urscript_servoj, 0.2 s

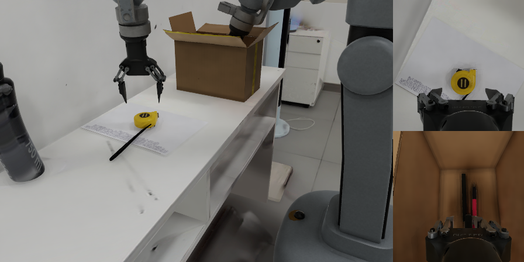R joints -22 69 -47 97 117 -17 80, 455 10 266, 36 6 -93, -1 -100 -7, 40. L joints 137 55 -44 -75 -78 19 36, 516 363 299, 3 -7 -100, -89 -45 0, 88. Camera -9 1011 642, 43 -77 -47, -88 -48 -2
servoj([-0.3773, 1.2051, -0.8176, 1.6996, 2.0372, -0.3026, 1.3921]) # right
rq_move(155) # right
servoj([2.3965, 0.9639, -0.7615, -1.3041, -1.3680, 0.3238, 0.6237]) # left
rq_move(35) # left

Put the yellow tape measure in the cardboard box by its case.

servoj([-0.3351, 1.1734, -0.8096, 1.7530, 2.0791, -0.3695, 1.4050]) # right
rq_move(154) # right
